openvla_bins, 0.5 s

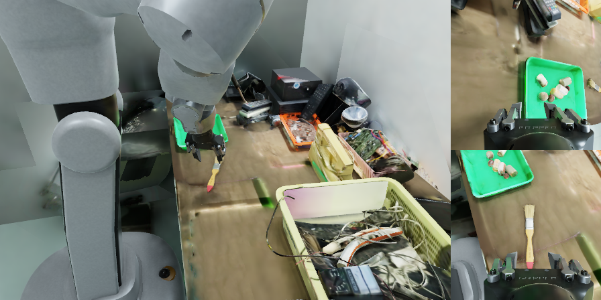R -42 26 894, 9 49 87, 98 10 -16, 51. L -137 -206 1267, 35 94 0, 15 -5 -99, 38. Camera 600, 0 -84 -54

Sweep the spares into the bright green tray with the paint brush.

128 119 118 128 128 127 154 126 114 124 129 129 128 129
